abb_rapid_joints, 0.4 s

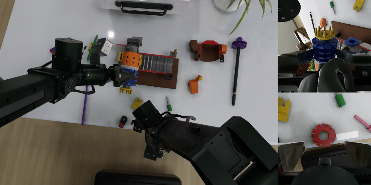R joints 41 129 55 -11 10 -128, 265 -47 46, 14 -3 -99, -20 -98 0, 79. L joints -8 117 58 4 48 -17, 398 66 203, 25 -79 -56, 25 61 -75, 56. Camera 207 12 773, 24 2 -97, 7 -100 0
T_ROB_R: MoveAbsJ [40.9,128.7,55.5,-10.6,10.2,-127.7], vmax, fine, tool0;
T_ROB_R: g_MoveTo 78.8;
T_ROB_L: MoveAbsJ [-8.3,116.8,58.5,4.3,47.9,-17.1], vmax, fine, tool0;
T_ROB_L: g_MoveTo 55.6;

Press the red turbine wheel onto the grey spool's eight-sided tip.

T_ROB_R: MoveAbsJ [39.4,135.2,57.6,-5.5,10.4,-129.3], vmax, fine, tool0;
T_ROB_R: g_MoveTo 79.3;
T_ROB_L: g_MoveTo 14.8;
